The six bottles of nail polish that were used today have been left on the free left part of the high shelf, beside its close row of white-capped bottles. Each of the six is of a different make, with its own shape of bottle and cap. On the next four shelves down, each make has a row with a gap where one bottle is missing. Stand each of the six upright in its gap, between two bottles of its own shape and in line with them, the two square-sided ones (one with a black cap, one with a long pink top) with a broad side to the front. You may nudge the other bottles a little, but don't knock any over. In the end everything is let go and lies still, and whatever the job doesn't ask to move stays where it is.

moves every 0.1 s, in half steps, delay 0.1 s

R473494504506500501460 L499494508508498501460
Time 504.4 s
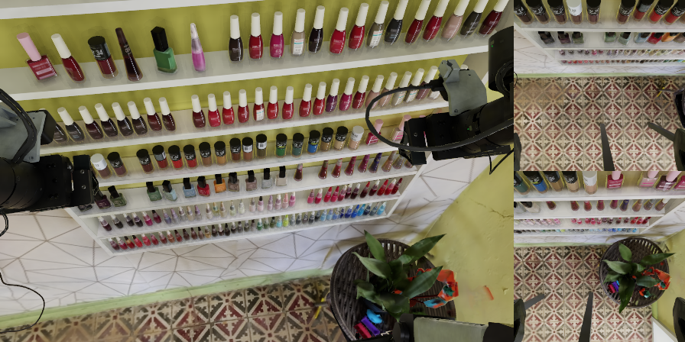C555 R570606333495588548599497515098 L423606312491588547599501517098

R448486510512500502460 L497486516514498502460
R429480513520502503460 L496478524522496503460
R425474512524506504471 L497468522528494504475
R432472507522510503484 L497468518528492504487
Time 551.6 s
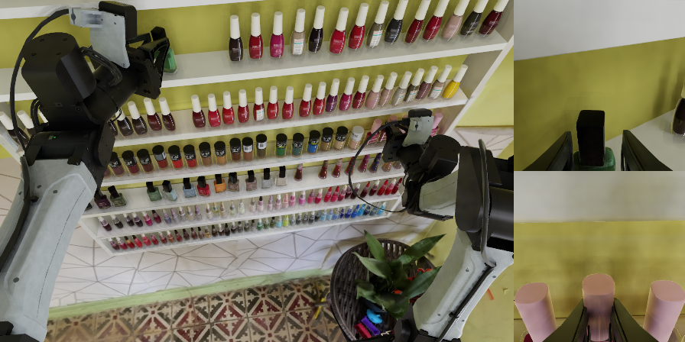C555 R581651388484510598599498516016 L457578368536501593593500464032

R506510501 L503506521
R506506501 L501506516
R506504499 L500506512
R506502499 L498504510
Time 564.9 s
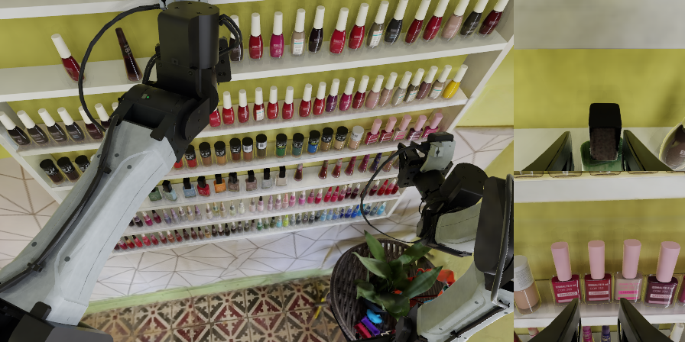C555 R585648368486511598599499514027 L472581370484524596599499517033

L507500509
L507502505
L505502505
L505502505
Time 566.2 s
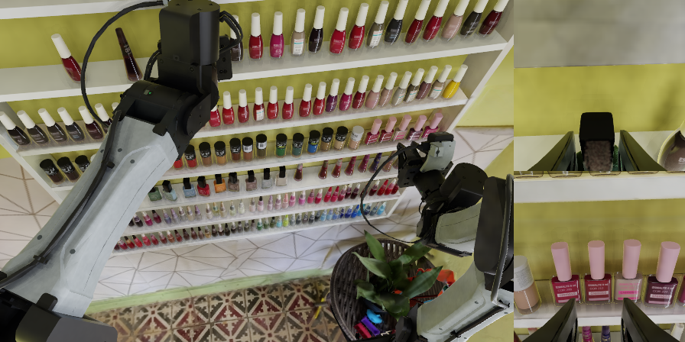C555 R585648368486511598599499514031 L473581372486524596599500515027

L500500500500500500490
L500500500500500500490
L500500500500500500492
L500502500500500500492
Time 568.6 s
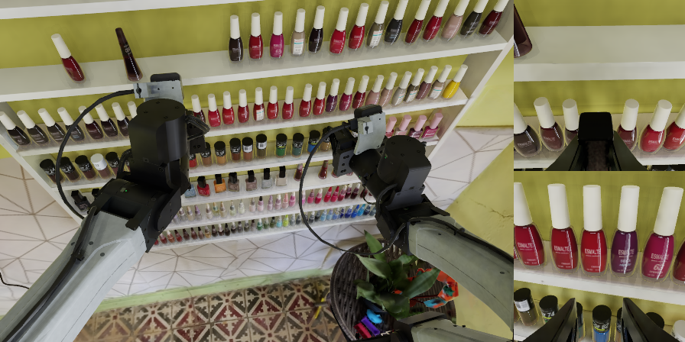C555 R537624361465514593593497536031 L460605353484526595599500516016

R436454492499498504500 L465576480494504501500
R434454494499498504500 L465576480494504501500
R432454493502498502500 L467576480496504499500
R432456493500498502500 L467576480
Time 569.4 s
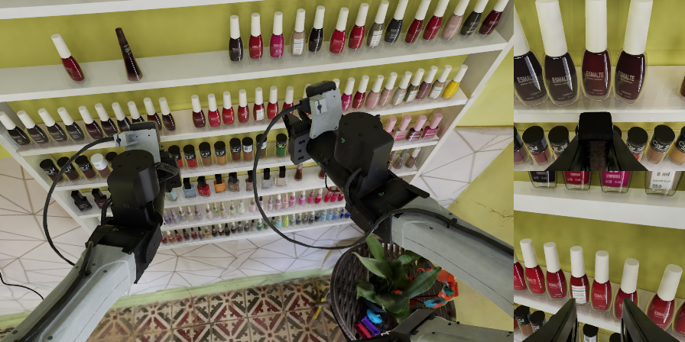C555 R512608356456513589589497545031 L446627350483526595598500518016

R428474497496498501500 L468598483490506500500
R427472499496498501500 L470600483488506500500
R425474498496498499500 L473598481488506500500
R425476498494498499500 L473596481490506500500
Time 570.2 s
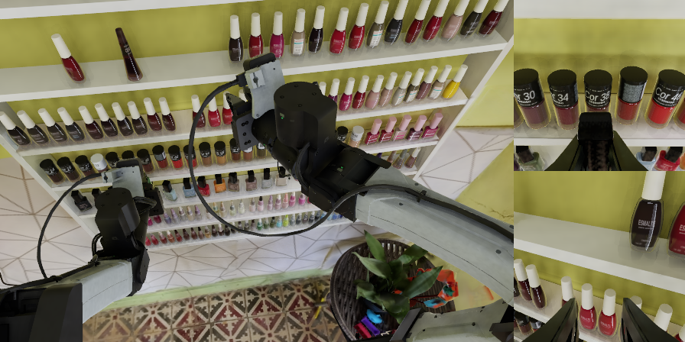C555 R487594353448514584585497553031 L432651348482528594598500518016

R420476495496496499500 L471596477490506498500
R420478495496496499500 L474598476486506498500
R420478495496494499500 L477596476486506498500
R418478495496494499500 L477590478490506498500
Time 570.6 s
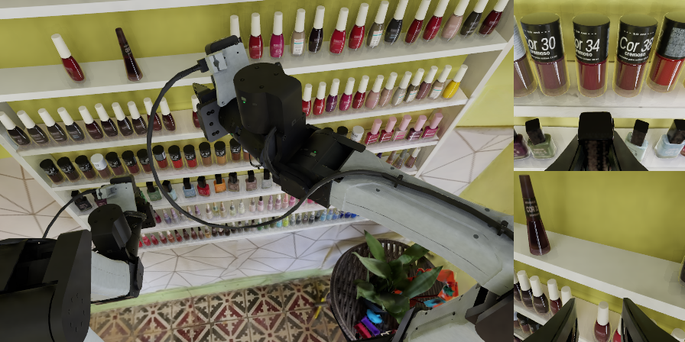C555 R475587351444515582582497557031 L425664347482529594598501519016

R420480495496494499500 L477588478490506498500
R423486498496496499500 L481584481488506498500
R433492503494496499500 L483570489490506498500
R440500507 L488552498494506499500
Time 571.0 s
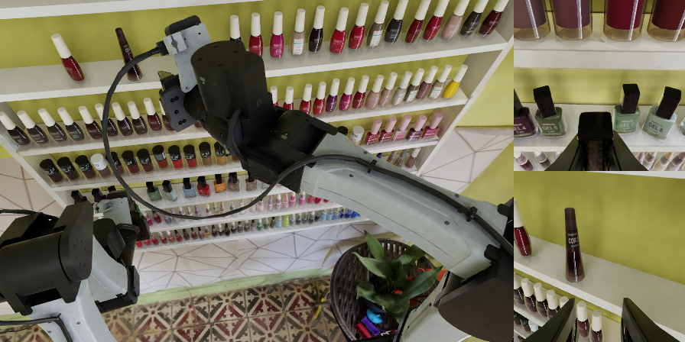C555 R463580350440515579579498561031 L419677345482533593598501518016

R448504506 L489536506
R461512504 L495520505
R468518511 L498512510
R473522516 L502504514
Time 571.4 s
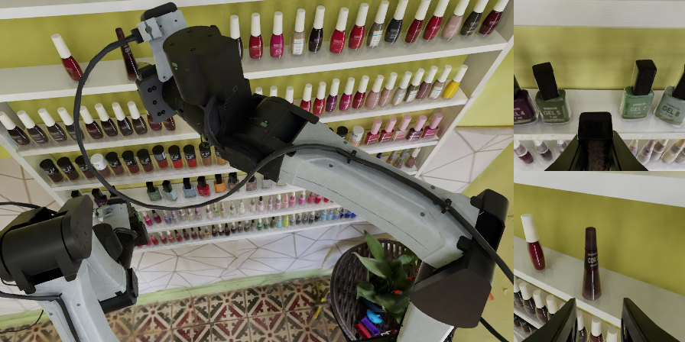C555 R457577350439515578579498562031 L417683345483534592598501517016

R473524520 L501504518
R473528520 L502508514500502498500
R473526520497500495500 L504512513
R474526520 L504514511
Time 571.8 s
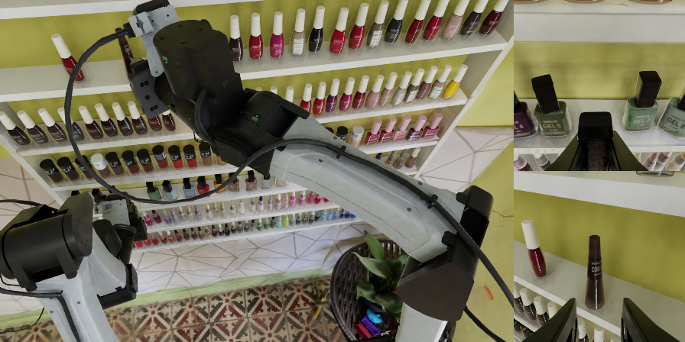C555 R455576352439515578579499562031 L416683348483532593599502517016

R475526518 L504510513
R477526515 L505510507
R482528513 L506510501
R486528512 L506510499
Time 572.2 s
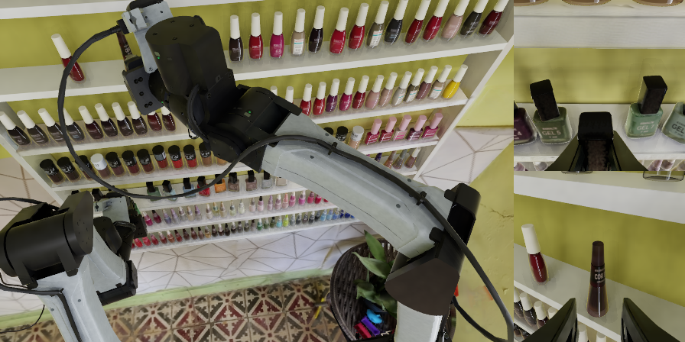C555 R453575353439514578579499562031 L415683350483531593599502517016

R486528510 L506510499
R486530510 L506510499
R489526508 L504510499
R493518507 L504508499
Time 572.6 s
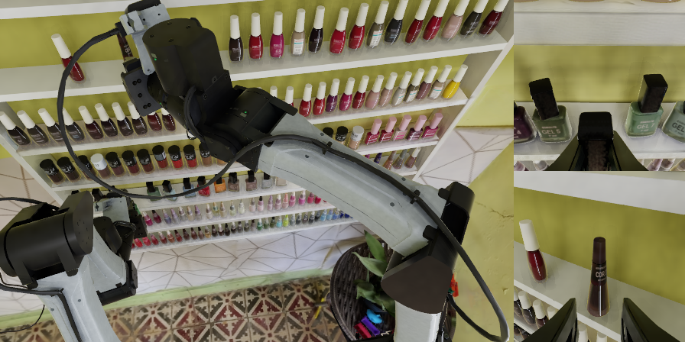C555 R452578354439516578579498562031 L415684350483532593599502517016

R497506504 L504506499
L504502499
hold
hold
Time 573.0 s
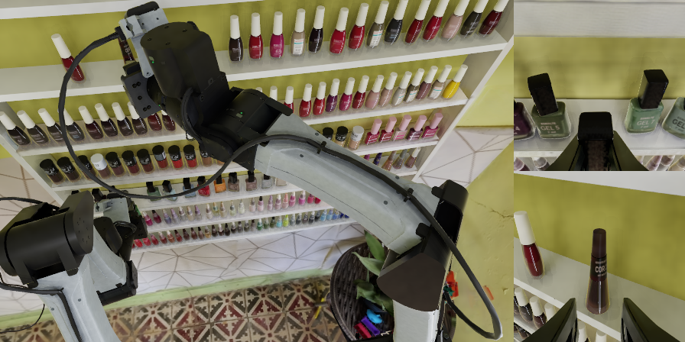C555 R451579355440517578579498561031 L415684350484533593599501517016

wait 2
R495500505 L500498514506502501500
R490502513 L498498528512502502500
R484504522 L497498546514500502500
R481506527 L495498554512500502500
R485506520 L496494540508500501500
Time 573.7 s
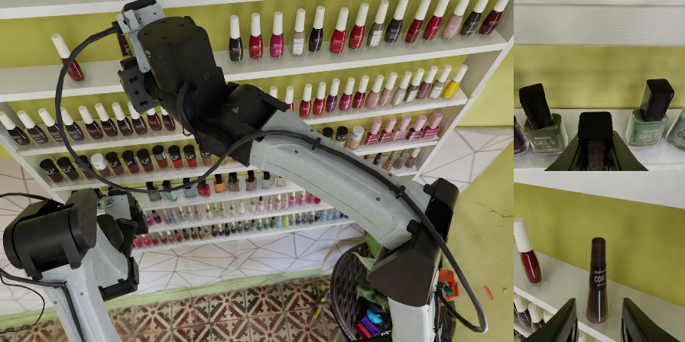C555 R450579357440517578579498561031 L415685355485529594599501516016

R485504516 L492496535506498501500
R486500514 L491504531
R488498514 L493508531502496500500
R487502518 L495510521
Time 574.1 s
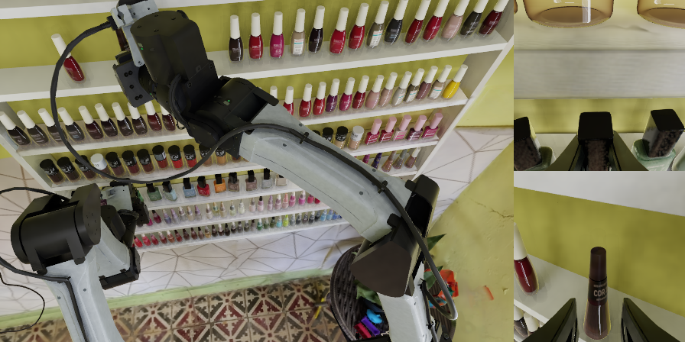C555 R447579360440517578579498561031 L415684361486525596599501515016

R485504516 L494514513
R485504516 L493516507
R488504510 L493512505
R490504511 L493508505
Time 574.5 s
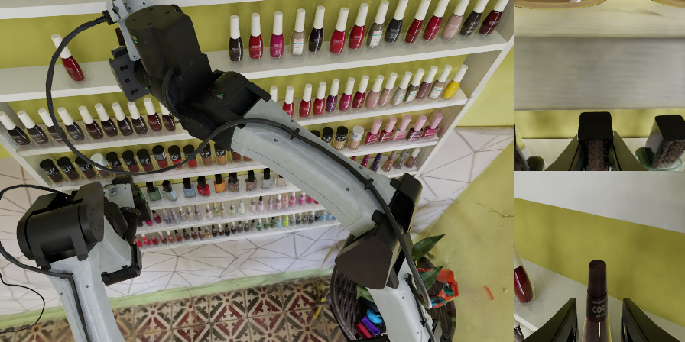C555 R445579363440517578579498561031 L415686364486526596599500514016

R490502513 L493508505
R488502514 L493510503
R490506513 L494508501
R493508507 L493500503504496503500
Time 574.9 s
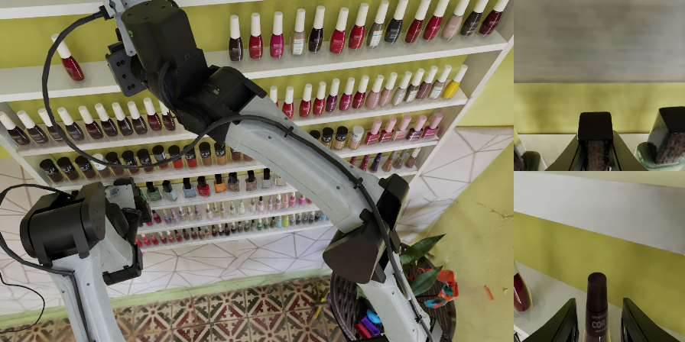C555 R444578365440517578579499561031 L415688364486526595599500514016

R496506501 L494500501
L494500501
L494500501
R498506502 L494500501
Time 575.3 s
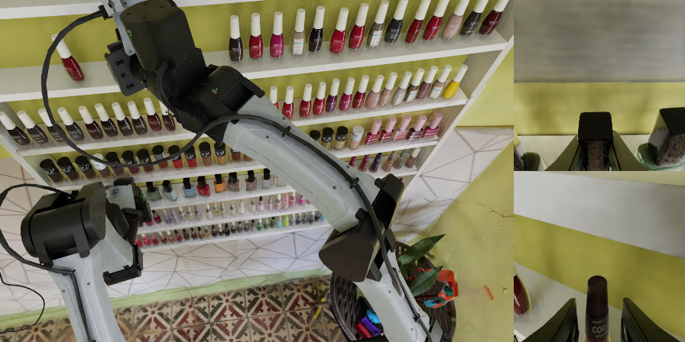C555 R444578365440516578579499561031 L415688364486525596599500515016

R498506502 L494500501
R498506500 L496500499
hold
hold
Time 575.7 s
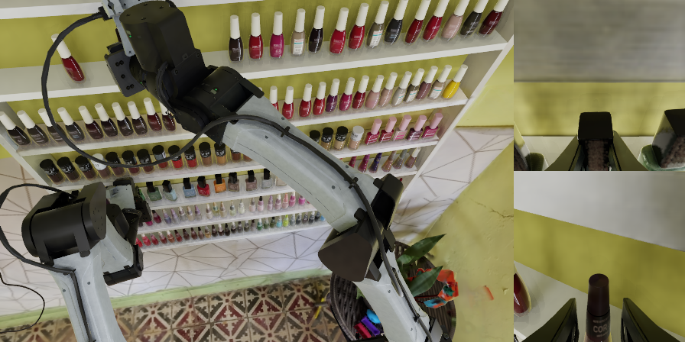C555 R443579365439517578579498562031 L414688364484525596599501516016

hold
hold
R500502500500500500495 L500500500500500500514
R500502500500500500495 L500500500500500500513
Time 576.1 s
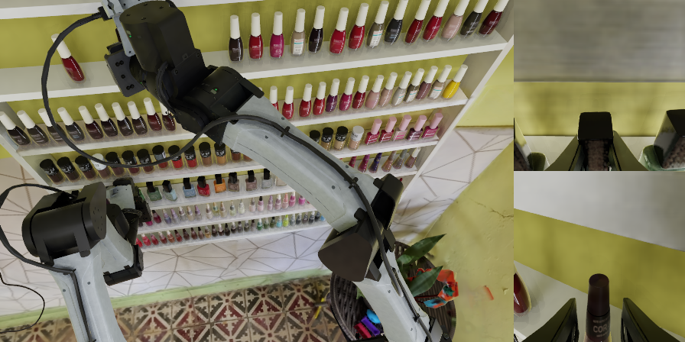C555 R443579365439517578579498562030 L414688364484525596599501516018

R500502500500500500490 L500500500500500500508
R500500500500500500490
R500496500500500502490
R500496500500500502491
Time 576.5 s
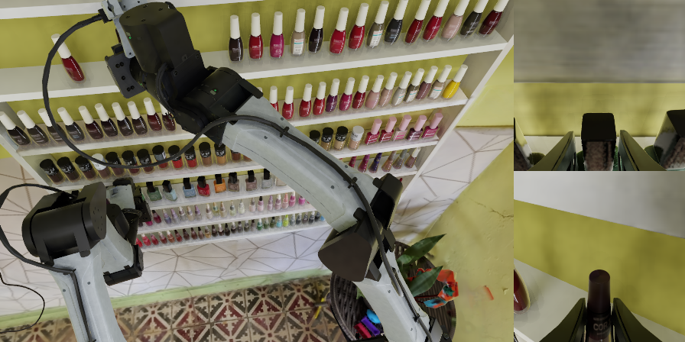C555 R443580365440518578579498562017 L414688364484525596599501517028

R500494498500500502492
R502494500500500502493
R502494498500500502495
R500494500500500502505
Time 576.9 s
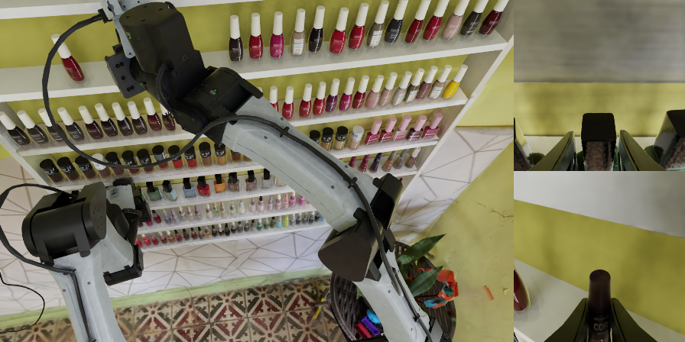C555 R443580365440518578579498562015 L414688364484525596599501517028

R506482489 L500488490
R512466478 L499474480
R518464450 L503472454494500499500
R524460427 L504462436492500499500
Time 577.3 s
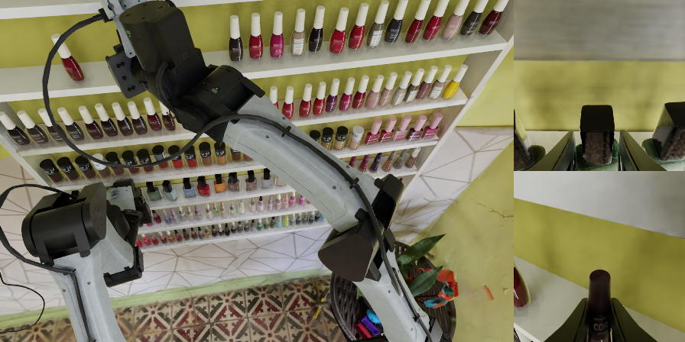C555 R444580365440519577579497562015 L414689362484526595599501517028

R526462423 L503462446494500501500
R539482433501506504500 L502464448492502501500
R558508453501512504500 L503464444490502500500
R571532463500516502500 L503454442492502501500
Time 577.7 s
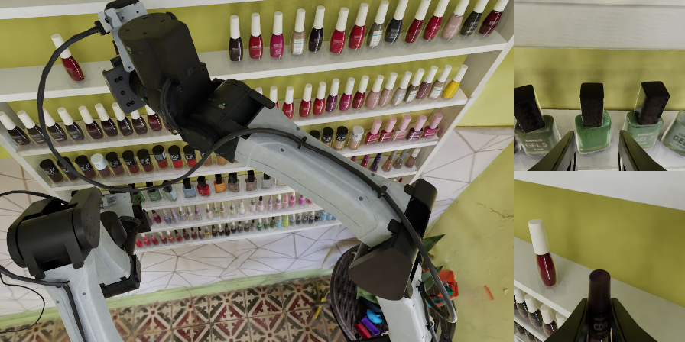C555 R446579355438519576577498563015 L416685354484532593599500517028

R574538477500518502500 L503438454
R573538487500520502500 L502432464
R576542496500520502500 L501426470
R559524499499516504500 L500444478
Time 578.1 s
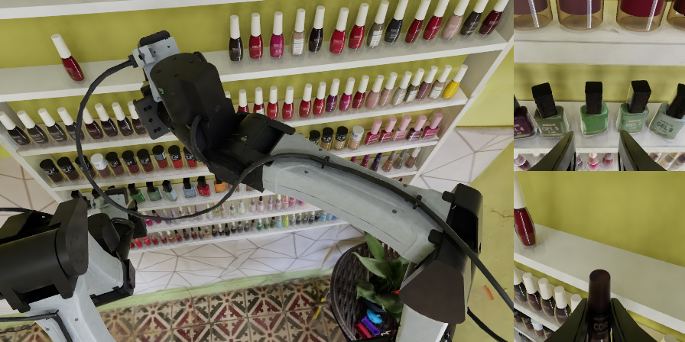C555 R455589351443520580581497558015 L417677347484535592599500517028

R561524502499516504500 L501444482504504503500
R568526505501518504500 L501446480502504502500
R578540506499520504500 L501430482506504503500
R580544507499520504500 L501420484508504503500
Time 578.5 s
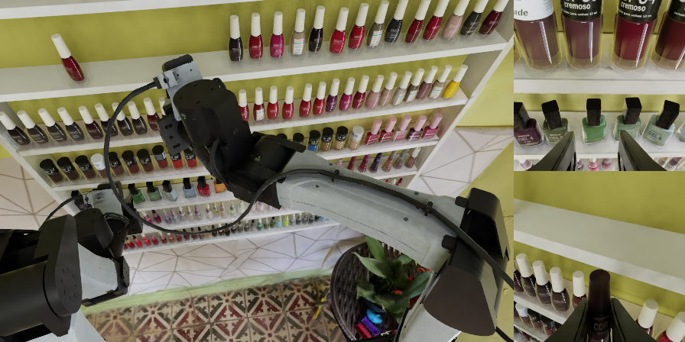C555 R462598352447521582584497554015 L418668346485534593599500516028

R578548508499520504500 L503426484506504503500
R578548506500520502500 L500422488508504503500
R578548506500520502500 L499418492510504504500
R578548506500520502500 L497414495511504506500
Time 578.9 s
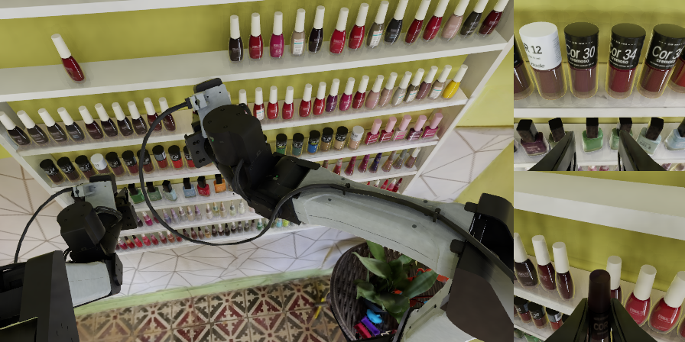C555 R472609353454523586588497548015 L419658344486533593599499515028

R578548506499522504500 L496404499513504506500
R576550506500520502500 L496404499513504506500
R576552506500520502500 L498402498513504506500
R576552506500520502500 L498404498514504504500
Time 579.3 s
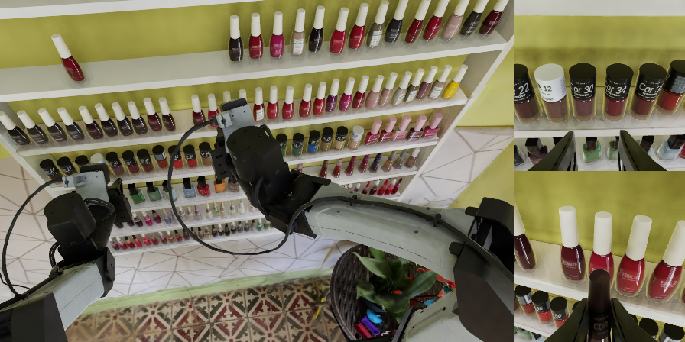C555 R482620354460524589591497542015 L419647344487531594599499514028

R576552506500520502500 L496404497514504504500
R574552506500520502500 L496404497514504504500
R574552506500520502500 L499404496512504504500
R574552504500520502500 L499402494512504504500
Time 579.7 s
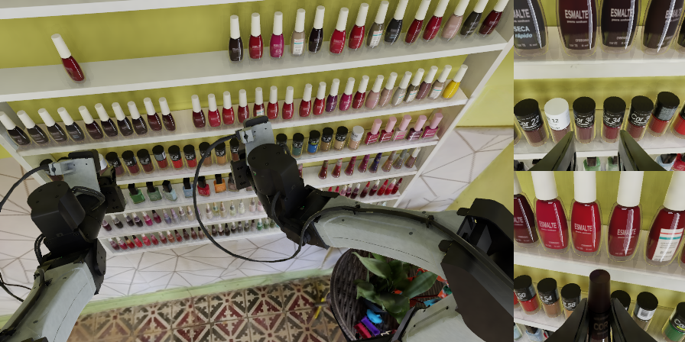C555 R492631356467525591594497535015 L419636344488528595599500513028

R574554504498520502500 L499402494514504504500
R574558504498520502500 L499402494514502504500
R572562505498520502500 L499404492514502504500
R570572505496518499500 L500404490512504504500
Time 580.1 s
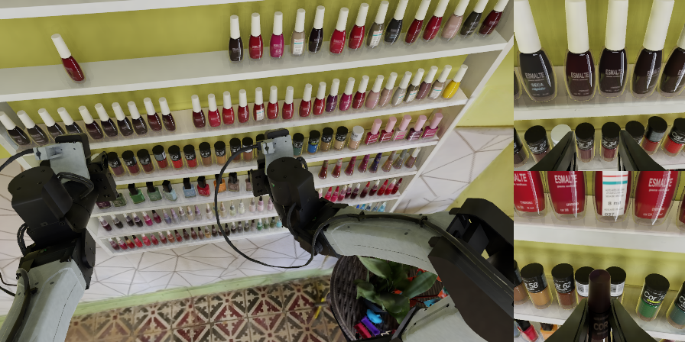C555 R502639357474525593596498528015 L420624344489525596599500512028

R570582505494518497500 L502404490512504504500
R570586503492518497500 L502404490514504504500
R568584503492518497500 L502404488514504502500
R568580503492518497500 L502406486512502502500
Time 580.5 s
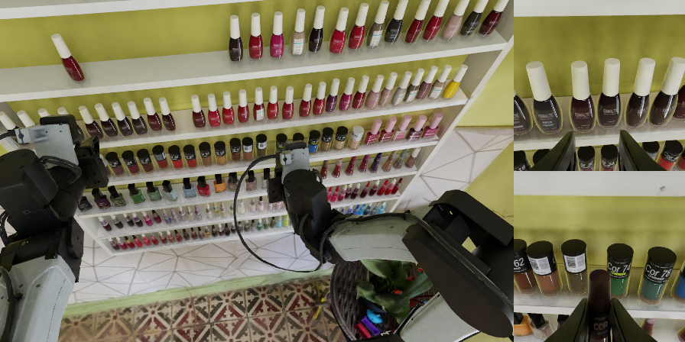C555 R512650358481525595598499520015 L420612344490521597599500511028

R569580501492516497500 L502404486512502502500
R569580501494516497500 L502402486512502502500
R567582501492516497500 L503404484512504502500
R563584498490514496500 L505406485512504502500
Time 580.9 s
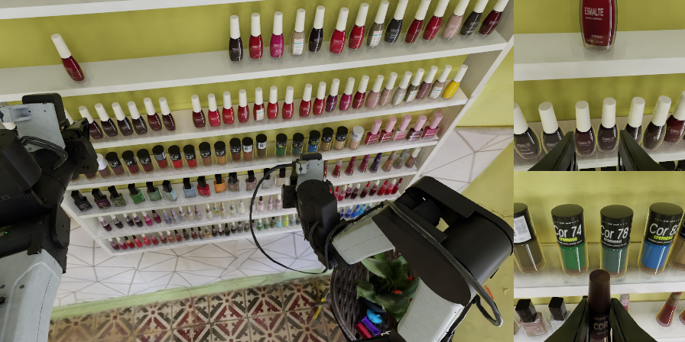C555 R523661360489526596599499511015 L420601344490518598600501510028

R563582498492514499500 L504408486512504502500
R563578498492512499500 L506412487512504500500
R557576499492512499500 L505424495510502500500
R548564502492510499500 L504440501506502499500
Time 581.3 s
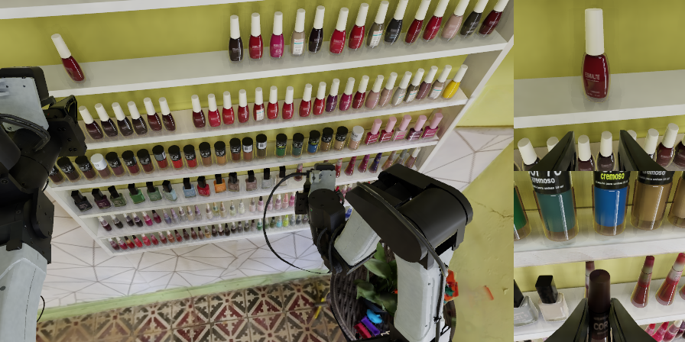C555 R533673362498528596600499503015 L421588344491513599600502509028

R538554502492508499500 L501454504
R530542505496506499500 L500464502
R517526505 L500472498
R508516511 L502478502504502499500
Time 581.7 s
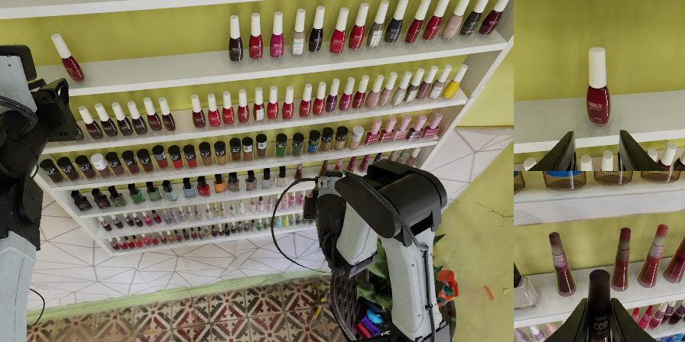C555 R539681362502531595600498498015 L420581345491512599600502509028

R503506519 L503484507
R500502522 L503488509
R501504518 L505482509
R501508516498502500500 L505476507
